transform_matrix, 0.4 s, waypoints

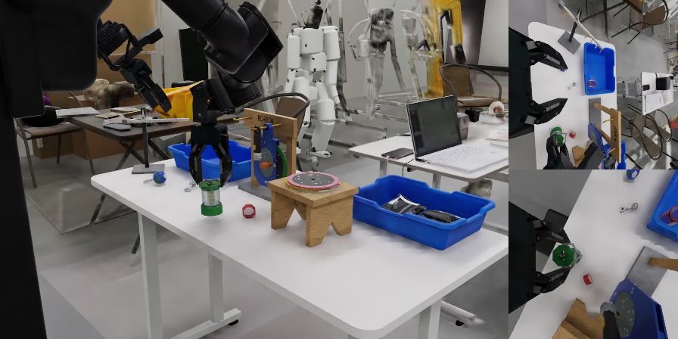R 339 -15 103, 0 -1 -100, 45 -89 1, 65. L 361 247 267, 55 -5 -84, -7 -100 1, 75. Camera -436 -1059 540, 64 71 -30, 75 -67 -1
right matrix: 0.894 0.448 0.001 0.339 0.448 -0.894 -0.007 -0.015 -0.002 0.006 -1.000 0.103; gripper: 0.065
left matrix: 0.833 -0.074 0.548 0.361 -0.058 -0.997 -0.046 0.247 0.550 0.006 -0.835 0.267; gripper: 0.075

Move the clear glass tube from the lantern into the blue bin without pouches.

right matrix: 0.897 0.442 0.001 0.340 0.442 -0.897 -0.006 -0.013 -0.001 0.005 -1.000 0.091; gripper: 0.024
left matrix: 0.833 -0.075 0.548 0.361 -0.060 -0.997 -0.045 0.247 0.550 0.004 -0.835 0.267; gripper: 0.074
